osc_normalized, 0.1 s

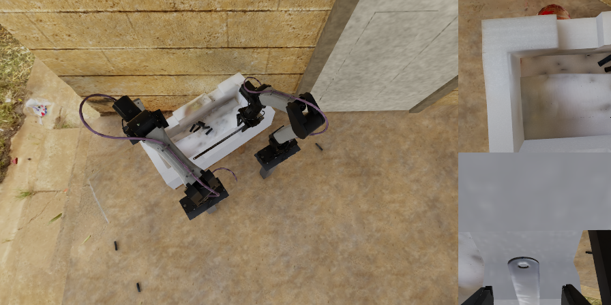R 174 -114 518, -2 47 -88, -100 -4 0, 32. L 276 251 759, 47 -1 -88, -2 -100 1, 90. Camera -211 201 1585, 27 -17 -95, -54 -84 0

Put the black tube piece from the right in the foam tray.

[-0.001, -0.002, 0.006, 0.000, 0.000, 0.000, 0.28, 0.000, 0.000, 0.000, 0.000, 0.000, 0.000, -1.00]
